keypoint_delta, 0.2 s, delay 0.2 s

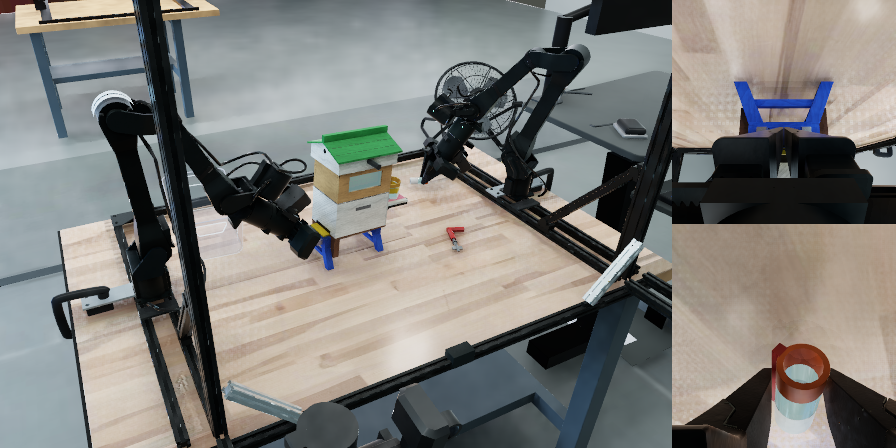R 238 693 1367, -54 84 -4, 4 -2 -100, 20. L -56 667 1031, 65 64 41, -54 0 84, 0. Camera 731, 0 52 85, 100 0 0

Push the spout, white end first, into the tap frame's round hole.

R445447482524498387536480417 L500500500498500504502500496
